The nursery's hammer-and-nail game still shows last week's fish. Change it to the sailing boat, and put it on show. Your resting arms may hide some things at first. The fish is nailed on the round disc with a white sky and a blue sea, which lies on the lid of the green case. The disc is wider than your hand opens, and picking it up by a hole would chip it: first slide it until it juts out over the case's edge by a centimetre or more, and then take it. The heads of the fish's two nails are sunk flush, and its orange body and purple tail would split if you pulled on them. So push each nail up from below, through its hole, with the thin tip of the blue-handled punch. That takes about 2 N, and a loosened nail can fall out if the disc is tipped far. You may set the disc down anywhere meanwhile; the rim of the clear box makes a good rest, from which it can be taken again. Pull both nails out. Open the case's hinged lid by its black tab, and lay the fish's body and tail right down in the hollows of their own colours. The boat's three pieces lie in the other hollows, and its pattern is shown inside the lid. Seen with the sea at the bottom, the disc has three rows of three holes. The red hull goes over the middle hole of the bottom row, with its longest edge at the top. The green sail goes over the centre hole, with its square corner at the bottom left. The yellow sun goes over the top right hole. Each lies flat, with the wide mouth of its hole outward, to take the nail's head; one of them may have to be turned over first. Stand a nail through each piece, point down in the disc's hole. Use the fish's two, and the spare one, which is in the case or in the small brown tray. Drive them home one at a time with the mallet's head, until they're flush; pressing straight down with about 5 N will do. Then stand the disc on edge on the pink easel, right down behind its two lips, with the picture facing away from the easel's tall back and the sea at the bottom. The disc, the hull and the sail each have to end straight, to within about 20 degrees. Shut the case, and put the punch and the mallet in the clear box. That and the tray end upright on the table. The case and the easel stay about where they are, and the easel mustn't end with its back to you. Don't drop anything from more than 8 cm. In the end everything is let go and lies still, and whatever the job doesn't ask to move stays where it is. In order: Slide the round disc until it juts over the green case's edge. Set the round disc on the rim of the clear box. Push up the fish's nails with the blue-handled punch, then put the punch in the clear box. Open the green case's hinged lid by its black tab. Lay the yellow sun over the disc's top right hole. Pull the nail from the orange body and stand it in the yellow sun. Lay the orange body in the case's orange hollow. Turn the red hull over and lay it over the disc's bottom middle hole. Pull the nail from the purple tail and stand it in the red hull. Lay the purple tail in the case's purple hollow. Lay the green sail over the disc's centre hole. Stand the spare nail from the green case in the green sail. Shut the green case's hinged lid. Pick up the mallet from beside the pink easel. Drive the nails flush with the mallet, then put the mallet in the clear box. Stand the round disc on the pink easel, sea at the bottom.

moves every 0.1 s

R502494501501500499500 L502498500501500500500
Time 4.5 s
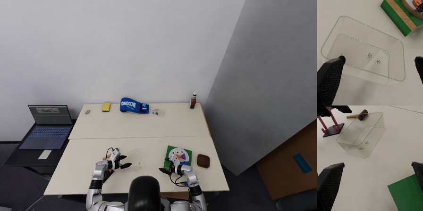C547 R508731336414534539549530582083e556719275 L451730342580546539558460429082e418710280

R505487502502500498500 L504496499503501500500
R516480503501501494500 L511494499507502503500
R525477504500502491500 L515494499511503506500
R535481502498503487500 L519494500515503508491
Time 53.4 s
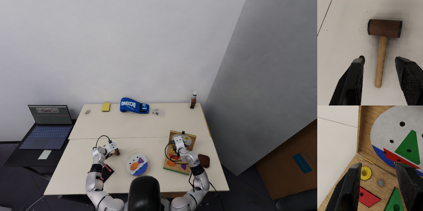C547 R533721363482569571595493530040e558698298 L414739360511590542556530422036e419695296

R491538493480486497500
R494535495482488497500
R499530496485491497500
R501525498489495498500
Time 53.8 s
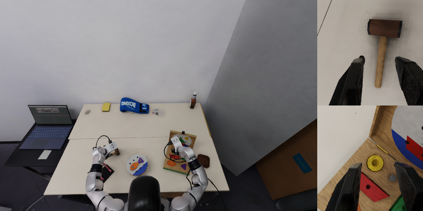C547 R530730362475581554589498545040e556695302 L414739360511590542556530422036e419695296

R501521499492497498500
R501518500494498499500
R500514501495498499500
R501512501496498499500
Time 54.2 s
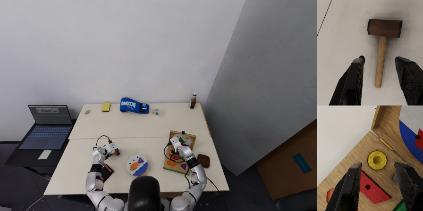C547 R530735362474584547588500548040e555694303 L414739360511590542556530422036e419695296

R500511501496498499500
R502511501497499499500
R502510502
R502507502
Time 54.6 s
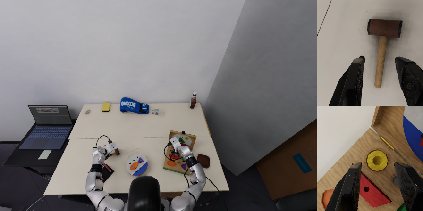C547 R530738362474586545587501550040e554694304 L414739360511590542556530422036e419695296

R501504501
R500502500
hold
hold
R499506499
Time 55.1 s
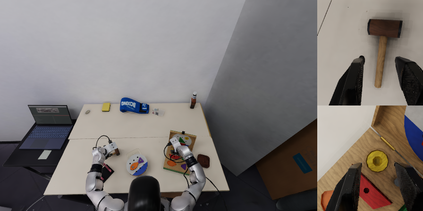C547 R530738363474586544587501550040e554694304 L414739360511590542556530422036e419695296

R500509499498500500500
R500509499
R501509500
R500508501
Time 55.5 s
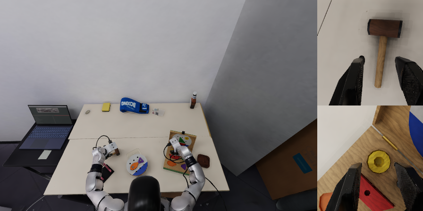C547 R529740363474586544587501550040e553695305 L414739360511590542556530422036e419695296

R500510501
R501511501
R501511501
R502508501500500500500
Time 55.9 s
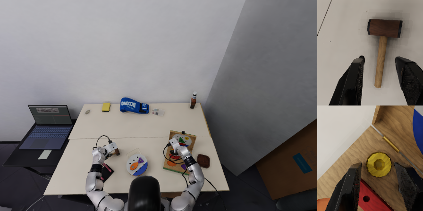C547 R529743364474586544587501550040e552696305 L414739360511590542556530422036e419695296

R501506501
R502504500
R503503500
R501502499
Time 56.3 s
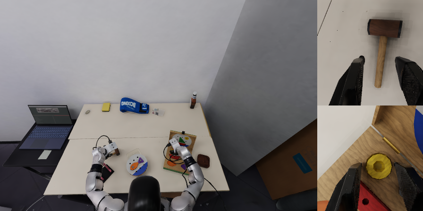C547 R529743364473586544587501550040e552696305 L414739360511590542556530422036e419695296

R502502499
hold
R501502499
hold
hold
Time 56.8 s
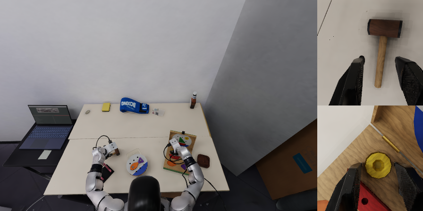C547 R529744364473586544587501550040e552696305 L414739360511590542556530422036e419695296

hold
R500500500501500500461
R500500500501500500461
R499499500501500500471
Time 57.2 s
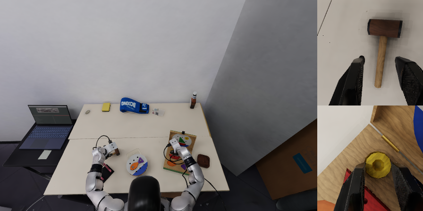C547 R529744364474586544587501550030e552697305 L414739360511590542556530422036e419695296

R499500500500500500471
R500500500500500500471
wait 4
R500496501
R500491503502500500490
R500485502
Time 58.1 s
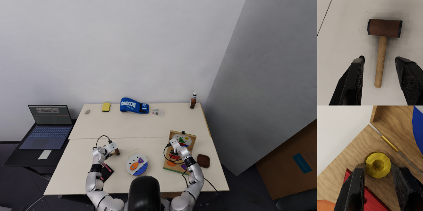C547 R530743364474586545587500550030e552696305 L414739360511590542556530422036e419695296

R500480502
R492477499500497500490
R485476497499495500490
R474479494499490500490
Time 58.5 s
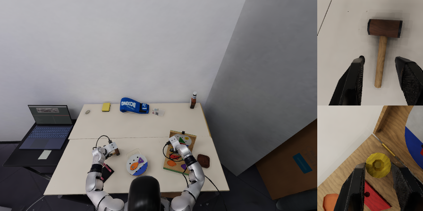C547 R527736364473586544585499553030e552693306 L414739360511590542556530422036e419695296

R464482492499486501490
R471488494499488500490
R470492493499488500490
R466494493499487500490
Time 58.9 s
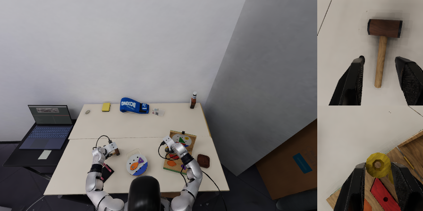C547 R516731362466586539576501565030e549690309 L414739360511590542556530422036e419695296

R463494493499486500490
R463493493499485499490
R464493494500485499490
R464493494500485499490
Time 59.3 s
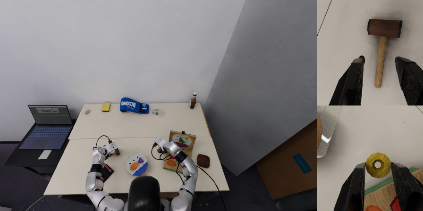C547 R502729359459586530563503578030e543688312 L414739360511590542556530422036e419695296

R463493494501485499490
R462493494501485499490
R462493493501485499490
R462494493502485499490
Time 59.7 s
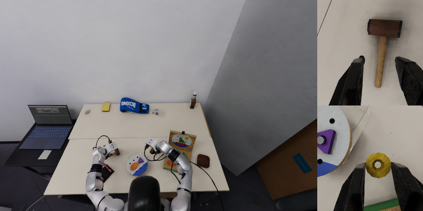C547 R488727356454586522548503588030e535686315 L414739360511590542556530422036e419695296

R462495492502485499490
R462495492502485500490
R466499492501487500490
R472503493501489500490
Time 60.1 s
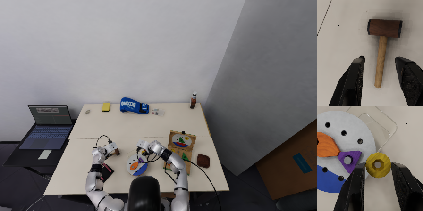C547 R475726352450586514531503595030e526684316 L414739360511590542556530422036e419695296

R477504493501490499490
R482503495501492499490
R487501498501494499490
R491502499501496500490
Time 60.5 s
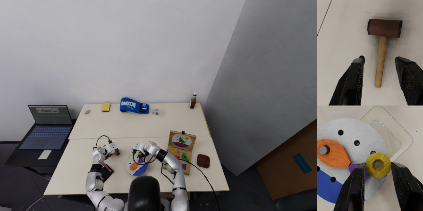C547 R469728350449586509523504597030e521684316 L414739360511590542556530422036e419695296

R492503500502497500490
R492504499502496500490
R493505498501497499490
R494505499501497499490
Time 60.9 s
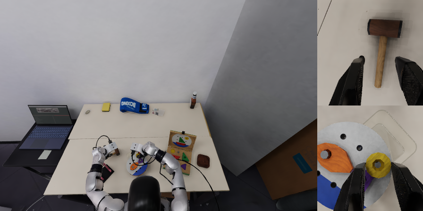C547 R466729349449586508519503598030e520685316 L414739360511590542556530422036e419695296

R495505499
R497504501
R498505502502499500490
R499503502
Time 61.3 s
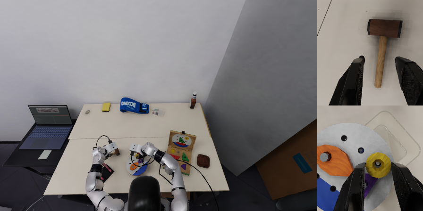C547 R465731349449585507518503598030e519686316 L414739360511590542556530422036e419695296

R499502501
hold
hold
R500503500
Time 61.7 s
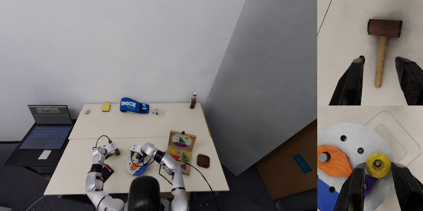C547 R465731349448585508518502598030e519686316 L414739360511590542556530422036e419695296

R500506500500500499490
R500507500
R500508501
R500508501500500500490
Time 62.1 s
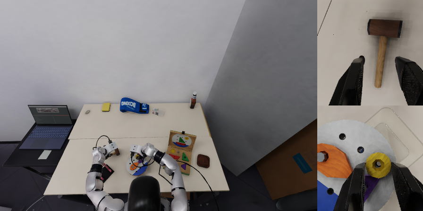C547 R465733349449586507518503598030e518687316 L414739360511590542556530422036e419695296

R500507502
R499504502
R499502502
hold
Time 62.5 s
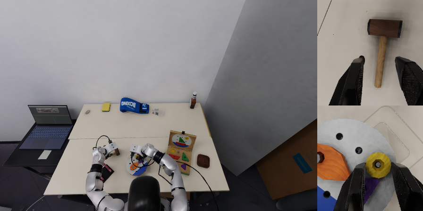C547 R465735349449585507518503598030e518688316 L414739360511590542556530422036e419695296

hold
hold
hold
R500500500501500500514
R500499500501500500512
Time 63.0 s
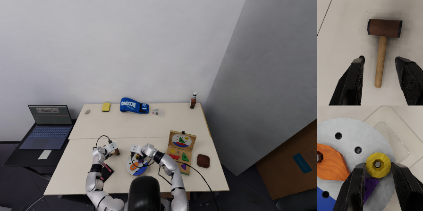C547 R465735349449586507518502598036e518688316 L414739360511590542556530422036e419695296

R500499500501500500510
hold
hold
hold
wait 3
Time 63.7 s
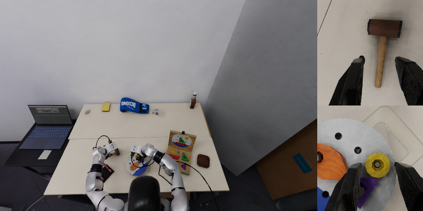C547 R465735349449586508518501598041e518688316 L414739360511590542556530422036e419695296

hold
R499496501
R499492502500499501500
R498485501
R496481498
R494478489500496498500
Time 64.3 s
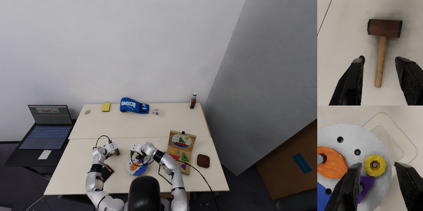C547 R464730350449585509517501598041e518685316 L414739360511590542556530422036e419695296

R492479478499493496500
R491485471499491494490
R491492470499491494490
R493496474499493494494
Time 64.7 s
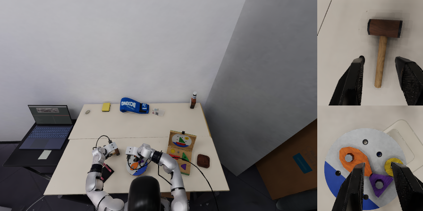C547 R462725341454589503508501600032e516682316 L414739360511590542556530422036e419695296

R493498479499494495500
R495500483500495496500
R496502486500496497500
R497503489500497498500
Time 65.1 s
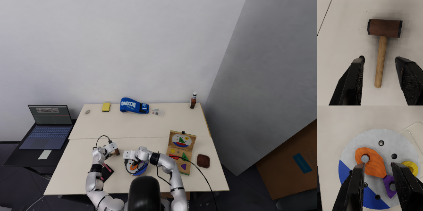C547 R460726336458591500502501600031e515681315 L414739360511590542556530422036e419695296

R497503490499498498500
R497503491499498499500
R497504491499498498500
R498503493
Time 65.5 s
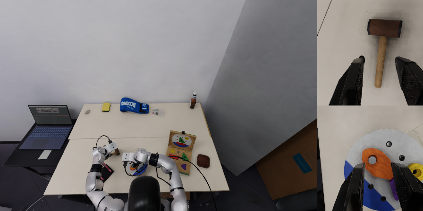C547 R460727333460591499500501600031e514681315 L414739360511590542556530422036e419695296

R498503495
R500502499
R500502500
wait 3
R499505498
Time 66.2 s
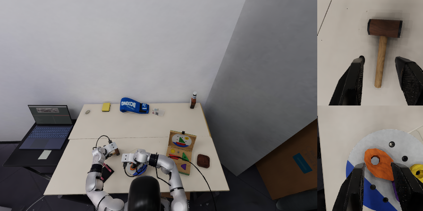C547 R459727332460592499500501600031e513682315 L414739360511590542556530422036e419695296

R499509497
R500510498500499499495
R499509498500499499495
R499508499
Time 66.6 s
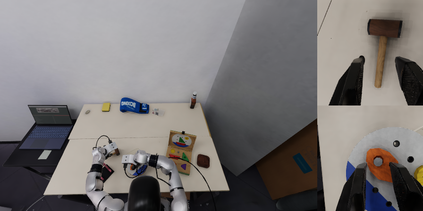C547 R459731331461592497499503600027e513684315 L414739360511590542556530422036e419695296

R500506500
R500506502
R499507502501500501500
R499505502
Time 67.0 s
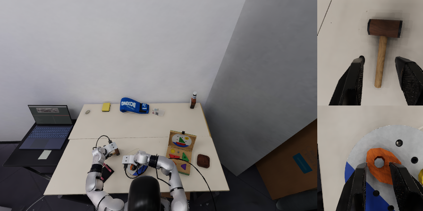C547 R460733331460592497500503600027e514685315 L414739360511590542556530422036e419695296

R499502502
R499500502
hold
hold
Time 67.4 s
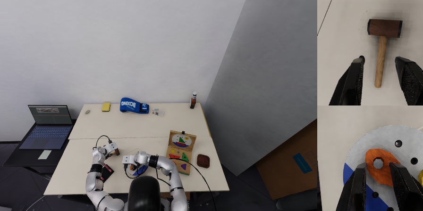C547 R459733332460592498500503600027e514686315 L414739360511590542556530422036e419695296

hold
hold
hold
R500500500501500500473
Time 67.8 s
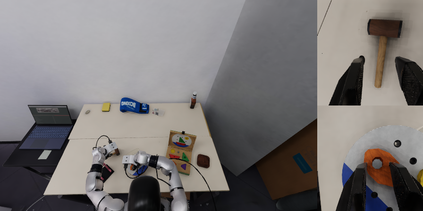C547 R459733332460592498500502600020e514686315 L414739360511590542556530422036e419695295

R500500500501500500473
R499500499500500500487
R500500500500500500490
R500500500500500500490
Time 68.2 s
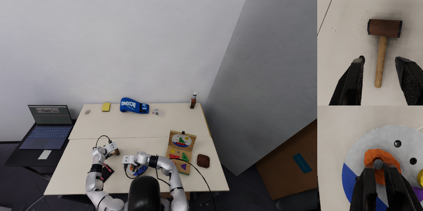C547 R459733332460592499500501600011e514686315 L414739360511590542556530422036e419695295

R500499500500500500490
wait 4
R499498501
R499496501501500501490
R499493501
R499492501
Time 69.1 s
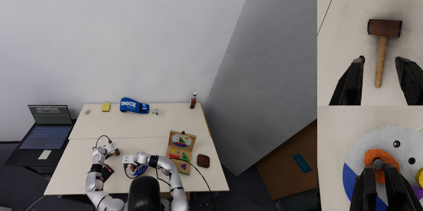C547 R459732332460592499500501600011e514685315 L414739360511590542556530422036e419695295

R499490501
R499489501
R500489500
R501490500
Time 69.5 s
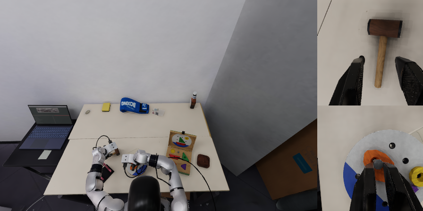C547 R459729333460591500500499600011e513683315 L414739360511590542556530422036e419695295

R502493499
R501496498498500499490
R501498498
hold
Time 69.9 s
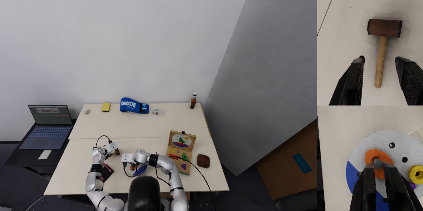C547 R459727332460592499499501600011e513682315 L414739360511590542556530422036e419695295

hold
hold
R502497502500501499490
R503492505501502499490
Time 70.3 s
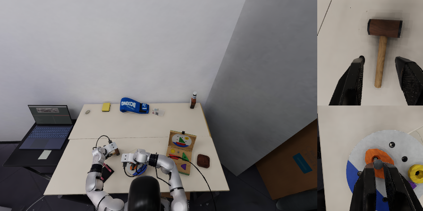C547 R459726332460592499500500600011e513681315 L414739360511590542556530422036e419695295

R504486512
R505483518500500499490
R508490526
R511498530500500500490
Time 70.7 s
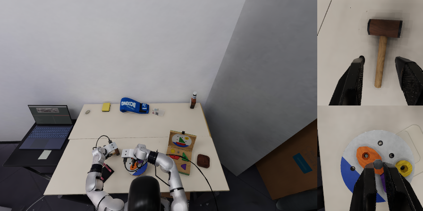C547 R461722338461592498500502600011e512677315 L414739360511590542556530422036e419695295

R512503528499501500490
R510502525
R506501516
R506504513
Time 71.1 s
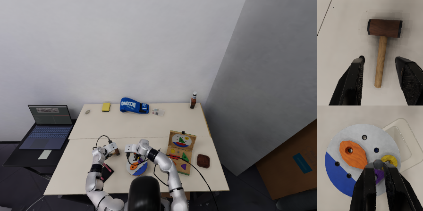C547 R463723344460592497500504600011e510677314 L414739360511590542556530422036e419695295

R505505511
R505507510
R505508510
R506508509
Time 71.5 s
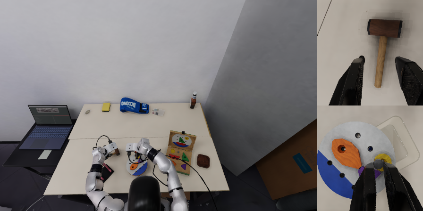C547 R464724347460591497500503600011e509678314 L414739360511590542556530422036e419695295

R505507508
R505506507
R503507505502500499490
R503506504
